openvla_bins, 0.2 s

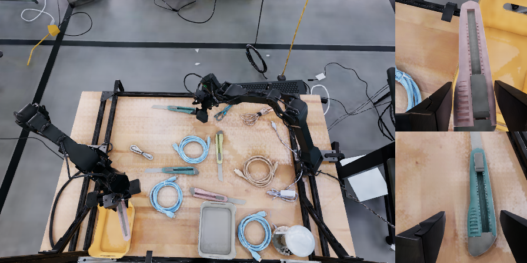R -18 -109 1124, -69 23 69, 14 -89 43, 49. L -275 272 859, 16 83 53, -96 26 -13, 35. Camera 1033, 0 -41 -91

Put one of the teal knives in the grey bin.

129 125 131 128 131 127 159 126 131 126 128 128 134 0
